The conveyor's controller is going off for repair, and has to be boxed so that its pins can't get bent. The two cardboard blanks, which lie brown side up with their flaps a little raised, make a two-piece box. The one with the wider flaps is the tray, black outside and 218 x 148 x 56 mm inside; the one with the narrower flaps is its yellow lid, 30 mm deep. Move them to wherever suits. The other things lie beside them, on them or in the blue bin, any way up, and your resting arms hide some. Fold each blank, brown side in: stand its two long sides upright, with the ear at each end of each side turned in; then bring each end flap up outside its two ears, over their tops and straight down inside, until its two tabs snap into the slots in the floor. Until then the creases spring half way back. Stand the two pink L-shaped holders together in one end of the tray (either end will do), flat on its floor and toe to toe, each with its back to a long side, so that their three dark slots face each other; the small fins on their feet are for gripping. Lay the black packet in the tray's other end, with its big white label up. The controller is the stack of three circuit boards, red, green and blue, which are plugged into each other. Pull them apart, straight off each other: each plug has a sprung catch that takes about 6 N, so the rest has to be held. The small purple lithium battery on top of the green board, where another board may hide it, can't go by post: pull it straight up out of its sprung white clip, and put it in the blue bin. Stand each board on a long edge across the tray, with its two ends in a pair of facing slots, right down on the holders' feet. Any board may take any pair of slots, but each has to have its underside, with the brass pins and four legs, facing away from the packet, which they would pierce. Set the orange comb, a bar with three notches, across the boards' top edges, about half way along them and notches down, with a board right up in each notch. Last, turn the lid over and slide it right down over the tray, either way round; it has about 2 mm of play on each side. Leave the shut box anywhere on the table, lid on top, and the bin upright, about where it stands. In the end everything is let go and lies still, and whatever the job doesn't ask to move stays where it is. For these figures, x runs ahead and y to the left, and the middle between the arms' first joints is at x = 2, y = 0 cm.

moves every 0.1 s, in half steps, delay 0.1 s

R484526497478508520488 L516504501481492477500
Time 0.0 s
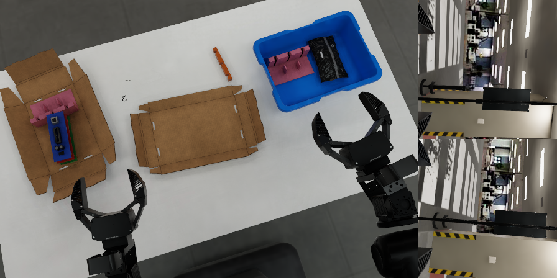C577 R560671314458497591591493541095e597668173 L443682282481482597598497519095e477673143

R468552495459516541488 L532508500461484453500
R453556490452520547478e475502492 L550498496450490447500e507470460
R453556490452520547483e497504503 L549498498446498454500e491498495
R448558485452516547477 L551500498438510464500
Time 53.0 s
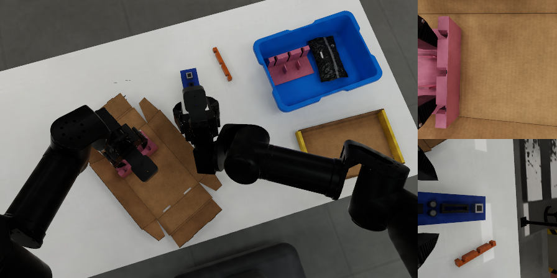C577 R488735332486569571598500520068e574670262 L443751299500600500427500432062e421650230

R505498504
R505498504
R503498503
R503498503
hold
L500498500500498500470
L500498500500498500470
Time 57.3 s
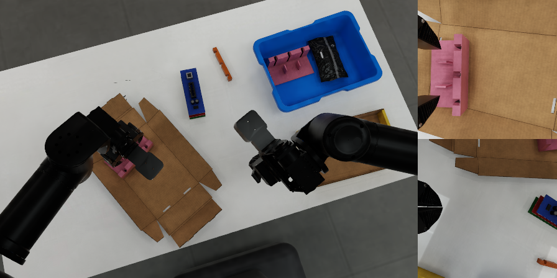C577 R526718287482597519574501567000e614652265 L442737299493600506436500423062e413648223

hold
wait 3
L496520501
L493534502
L496540499500500500500
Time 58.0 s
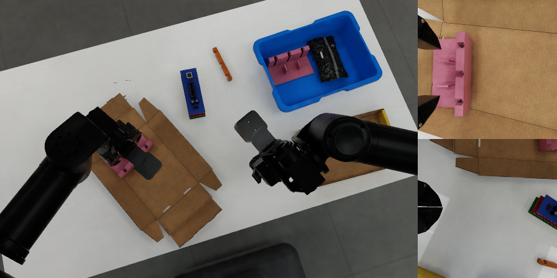C577 R526718287482597519574500567000e614651265 L441739300493600506436500423062e413648223

L501534496
L502530494
L503524497
L503518497500500500500
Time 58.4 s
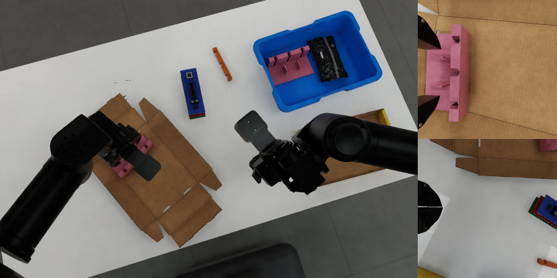C577 R526718287482597519574500567000e614651265 L440745300492599507436500423062e415650224

L505516497
L508518496
L508520496
L505520497
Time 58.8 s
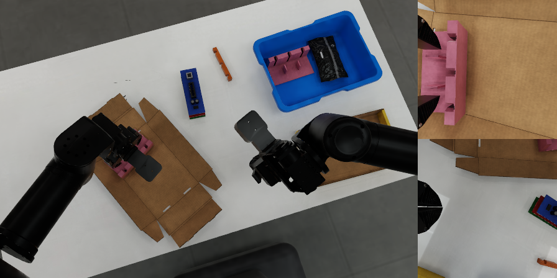C577 R526718287482597519574500567000e614651265 L440748300492599507436501423062e416651224

L505512497
L506506496
L506504496
L506504496
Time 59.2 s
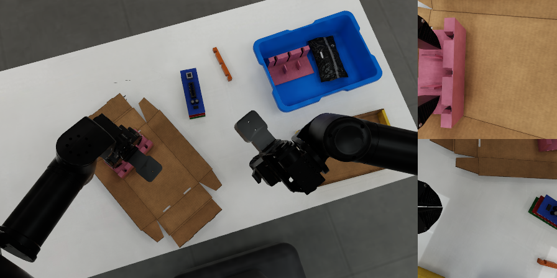C577 R526718287482597519574500567000e614651265 L440749300492599507436501423062e416651224

L505504497
L505504497
L505502497
hold
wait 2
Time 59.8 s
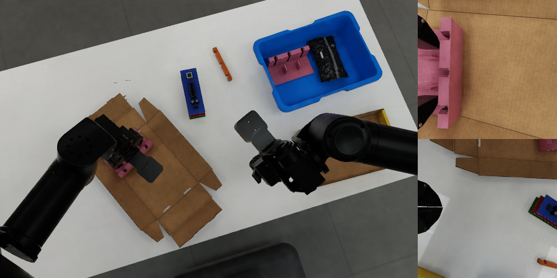C577 R526718287482597519574500567000e614651265 L440750299492599507436500423062e417651224

hold
L500500500500500500469
L500500500500500500470
L500500500500500500476
L500500500500500500488
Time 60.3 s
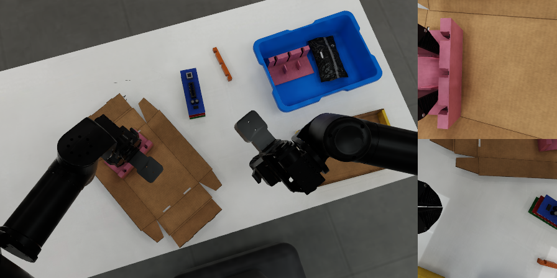C577 R526718287482597519574500567000e614651265 L440750299492599507436501423045e416651224

L500500500500500500488
L500500500500500500488
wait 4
L490468499501490498490
L482434498503480497490
L453426501507454492490
L438436496509434486490
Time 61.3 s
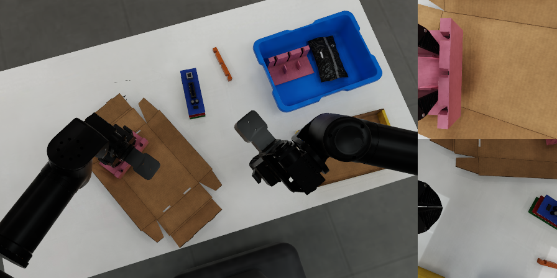C577 R526718287482597519574500567000e614651265 L436740299494600508450504413045e412650219

L420460488508424488490
L415474488506424489490
L414488486504424489490
L409492488505424491490
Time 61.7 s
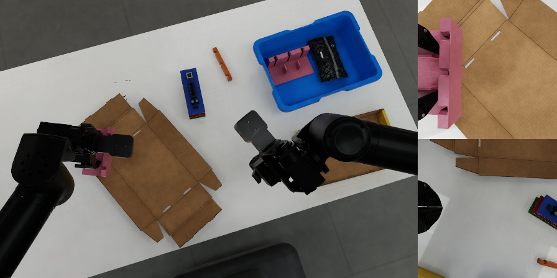C577 R526718287482597519574500567000e614651265 L419734297497600509504509401045e407649210

L410502486503424492490
L410510486498424493490e515524499
L411524489496422494490e526528517
L417536491494422492490
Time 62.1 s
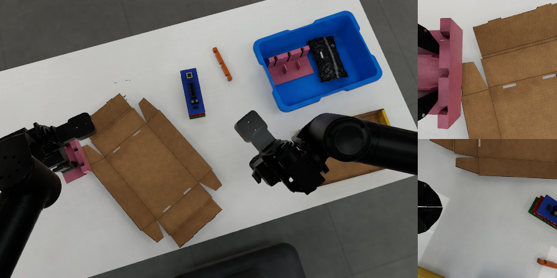C577 R526718287482597519574500567000e614651265 L402736294497600508551508414045e408652209

L419556489491424490490
L418568491490422492490
L453542497493454496490
L483508501499484497490
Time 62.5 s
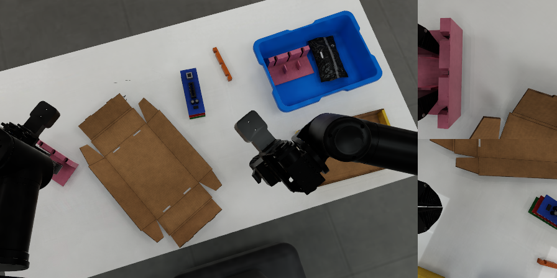C577 R526718287482597519574500567000e614651265 L387749291500600499588500452045e417655220

L497492508
L500494506
L499496504
L497498501
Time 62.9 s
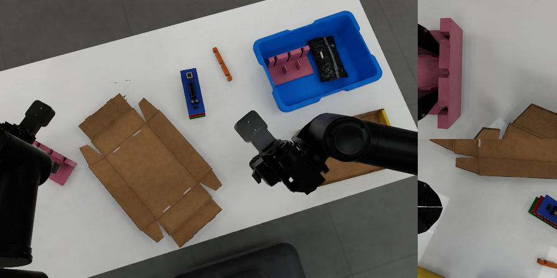C577 R526718287482597519574500567000e614651265 L386748292500600500588500453045e418655222

L499496504
L497496501
L497498501
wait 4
L502504501
L502510501
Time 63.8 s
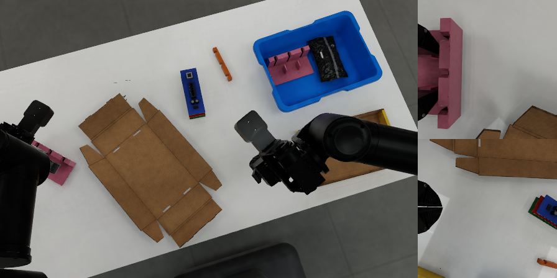C577 R526718287482597519574500567000e614651265 L386748292500600500588500453045e418655222

L502514501
L503514499499502502490
L503512499
L503514497
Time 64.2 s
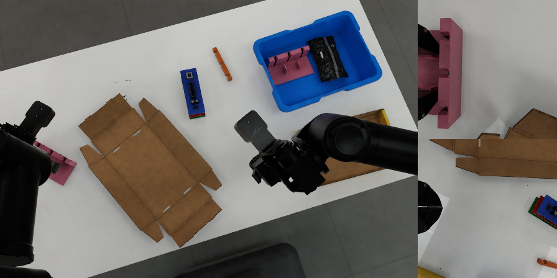C577 R526718287482597519574500567000e614651265 L386750292500600501588501452045e419655223

L502514494
L502508494
L500500500
hold
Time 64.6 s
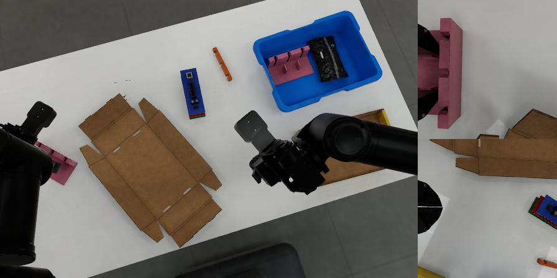C577 R526718287482597519574500567000e614651265 L386751292500600501588501452045e420656223

hold
hold
hold
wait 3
L500500500502500501515
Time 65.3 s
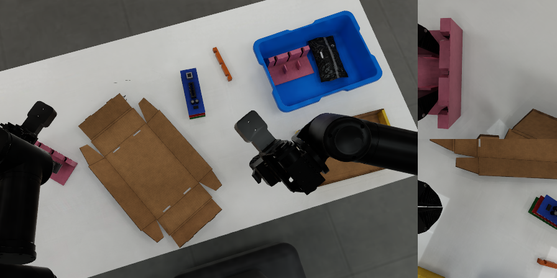C577 R526718287482597519574500567000e614651265 L386751292499600500588501452045e420655224

L500500500502500501515
L497502495500498500512
L497502495498498499505
hold
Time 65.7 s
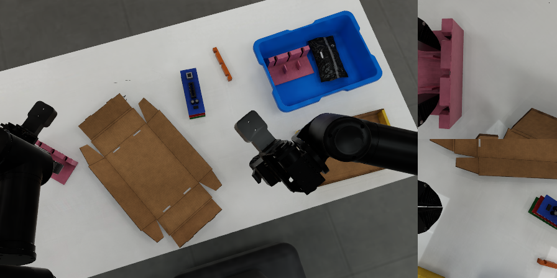C577 R526718287482597519574500567000e614651265 L386751292499600500588501453058e420656223

L503498505
L503500503
hold
hold
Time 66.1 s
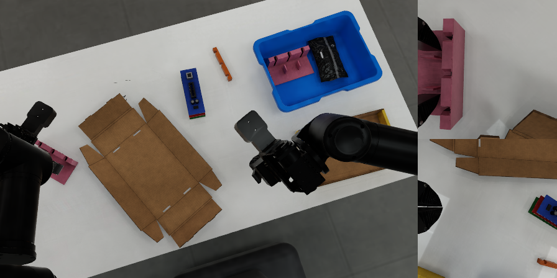C577 R526718287482597519574500567000e614651265 L386751292499600501588501453058e418655222

L502456501
L503412499
L516418489508478482495
L543446479512458460495
L551470469510446453491
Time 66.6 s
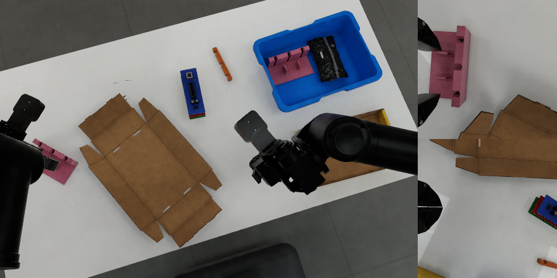C577 R526718287482597519574500567000e614651265 L392737290514599505593488466055e413654216

L550482471509440455494
L551492467507438456492
L553494467502436456494
L554500472501442454493
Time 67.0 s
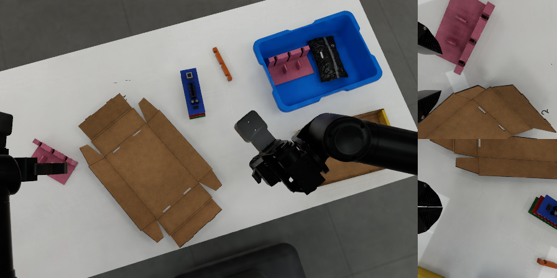C577 R526718287482597519574500567000e614651265 L403733284538590521591459507046e413659208

L534498482498462474495
L533498477493458477500
L549492468487440470500e458484425
L569486454481420456500e494522401
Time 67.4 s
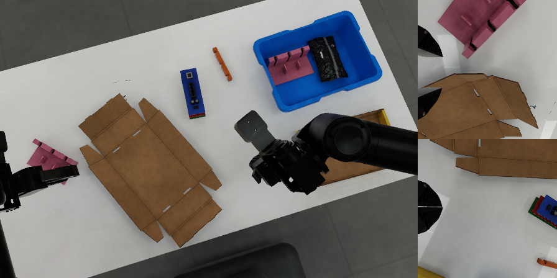C577 R526718287482597519574500567000e614651265 L409735283547583529581446522042e415663204

L562474460484428459500e502526412
L543462466486440466500e504524425
L522456472490452473500e503518440
L506460477492466480500e502512456
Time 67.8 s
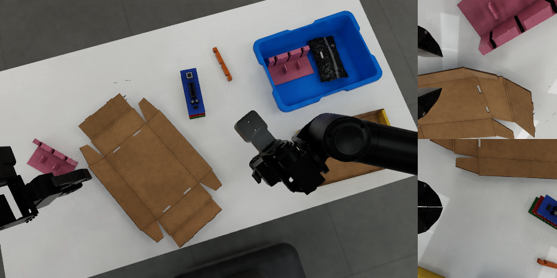C577 R526718287482597519574500567000e614651265 L417737280550579535568439540042e414664198

L494474479494478487500e501506471
L490492486497490495500
L494500494
L495500496
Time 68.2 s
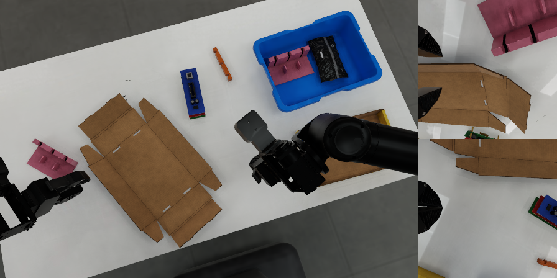C577 R526718287482597519574500567000e614651265 L418733277551576539559436549042e415665193

L496500499
L496502499
L496502499
L497502497
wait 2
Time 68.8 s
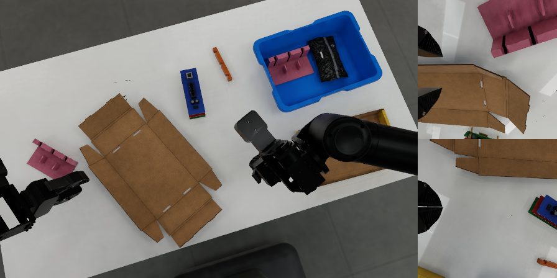C577 R526718287482597519574500567000e614651265 L417733277551577539558436550042e415666193

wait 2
L511524510
L525546521500498500500
L526534517
L525528515e493492502
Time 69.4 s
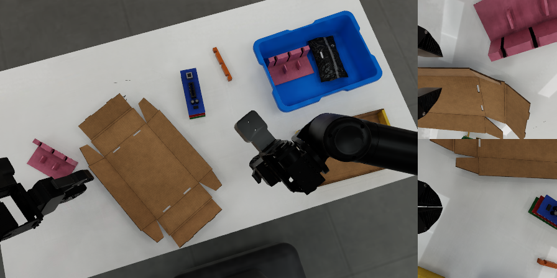C577 R526718287482597519574500567000e614651265 L420739279551577540558436550042e415666194

L519530519e488488504
L520534509
L520524511
L518516517
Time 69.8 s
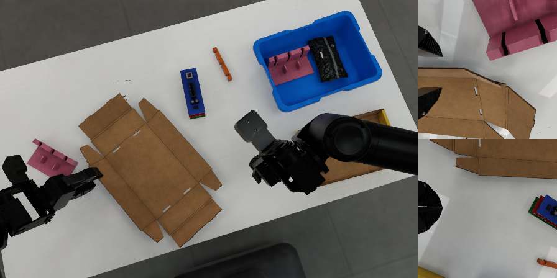C577 R526718287482597519574500567000e614651265 L422744282550577540558436550042e415665195

L518514515
L511508510e492492504
L512506508501500498493e491490501
L507510504498500499493
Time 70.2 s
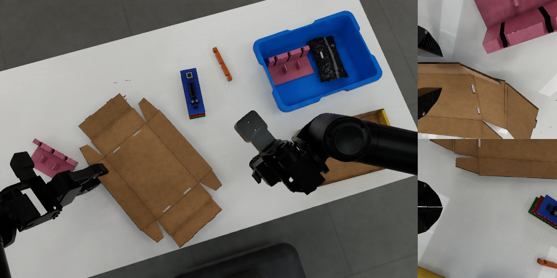C577 R526718287482597519574500567000e614651265 L425746284550576540558435550040e415666196

L512510508498500499495
L513506511
L508502507500500500488
L503500503500500500488
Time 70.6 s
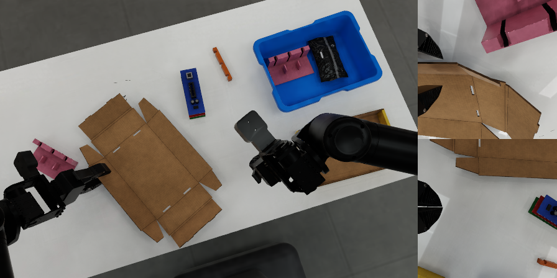C577 R526718287482597519574500567000e614651265 L426748285550577540557436551034e415665197

L503496503502500501479e491492497
L503496503502500501485e489490496
L502502494499502502479
L505500497498502499485
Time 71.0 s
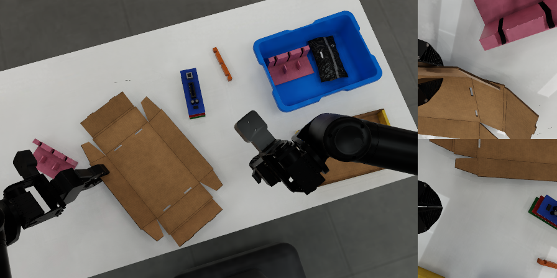C577 R526718287482597519574500567000e614651265 L426747286550577541557436551012e414664196

L503498499498502499492
hold
hold
hold
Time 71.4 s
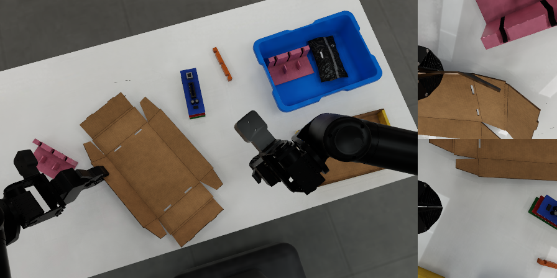C577 R526718287482597519574500567000e614652266 L427747286550577540558436551003e414665196

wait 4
R481502449495476496500 L512492489487494514498
R461504398491452495500 L521484482476490528498
R465500423494464500500 L525486483481492519498
R470504426494464498500 L534486474479488518498
